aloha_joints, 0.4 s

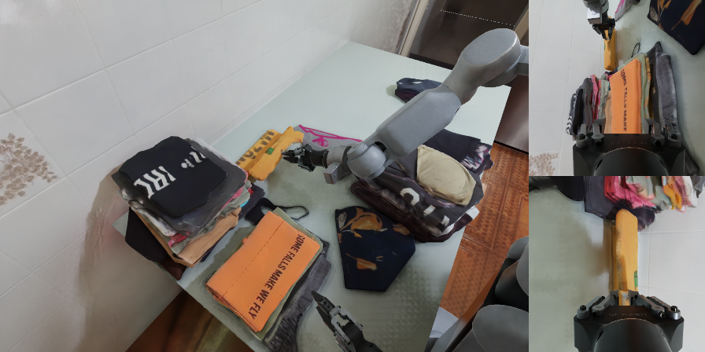R joints 10 80 -96 72 40 -41 29, 700 -1 71, 88 14 -45, 45 8 89, 16. L joints 134 -69 -52 -126 57 -11 -4, 310 317 135, 92 -18 -33, -35 -6 -93, 59. Camera 247 535 755, 48 -46 -75, -70 -72 0
[2.338, -1.204, -0.906, -2.193, 0.989, -0.200, -0.067, 0.58, 0.167, 1.393, -1.679, 1.253, 0.706, -0.707, 0.513, 0.15]

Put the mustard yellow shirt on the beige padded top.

[2.338, -1.204, -0.906, -2.193, 0.989, -0.200, -0.067, 0.59, 0.420, 1.262, -1.802, 1.629, 0.864, -0.725, 0.695, 0.00]
